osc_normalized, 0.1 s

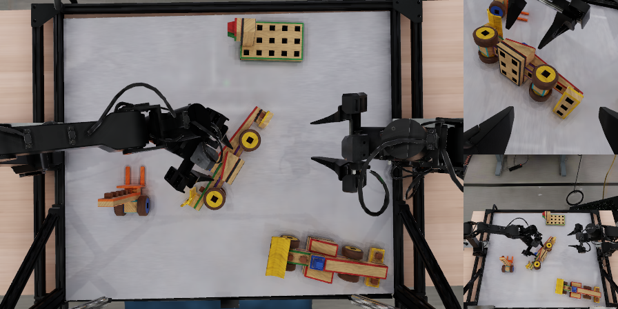R 28 -178 204, 7 78 -62, 98 5 18, 65. L -14 19 112, -37 -61 -70, 85 -53 1, 78. Camera 0 -11 858, 0 0 -100, -1 -100 0

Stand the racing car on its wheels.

[0.000, 0.000, 0.000, 0.000, 0.000, 0.000, -0.64, -0.028, -0.046, -0.049, 0.000, 0.000, 0.000, -0.97]
